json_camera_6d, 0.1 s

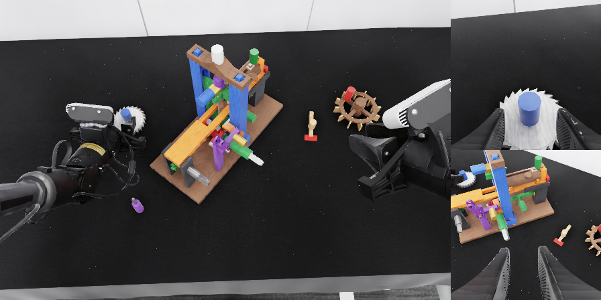R 176 -14 465, -42 -29 86, 85 -47 25, 22. L -216 -59 782, 14 -53 84, 99 13 -8, 41. Camera 704, -2 -47 -88
{"right": {"position": [0.176, -0.014, 0.465], "rotation": [-0.333, -0.832, -0.445, 0.846, -0.471, 0.248], "gripper": 0.022}, "left": {"position": [-0.216, -0.059, 0.782], "rotation": [0.070, -0.839, -0.540, 0.988, 0.133, -0.079], "gripper": 0.041}}

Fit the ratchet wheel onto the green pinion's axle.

{"right": {"position": [0.176, -0.014, 0.465], "rotation": [-0.333, -0.832, -0.444, 0.846, -0.471, 0.248], "gripper": 0.022}, "left": {"position": [-0.216, -0.065, 0.788], "rotation": [0.059, -0.837, -0.543, 0.989, 0.125, -0.084], "gripper": 0.041}}
